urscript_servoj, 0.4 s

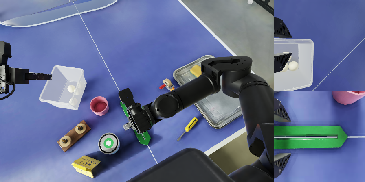R joints -66 -44 94 -130 -137 -1 -83, 309 -76 18, 17 0 -99, 1 -100 1, 74. L joints -87 39 -69 -66 57 69 -30, 652 212 166, 36 -36 -86, -60 -80 9, 36. Camera 145 5 756, 39 -20 -90, -45 -89 0
servoj([-1.1465, -0.7682, 1.6480, -2.2611, -2.3981, -0.0109, -1.4558]) # right
rq_move(81) # right
servoj([-1.5108, 0.6858, -1.2037, -1.1536, 0.9917, 1.2077, -0.5182]) # left
rq_move(171) # left

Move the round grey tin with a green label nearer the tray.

servoj([-1.3107, -1.1124, 1.5800, -2.4085, -2.5648, 0.3066, -1.2331]) # right
rq_move(1) # right
rq_move(170) # left
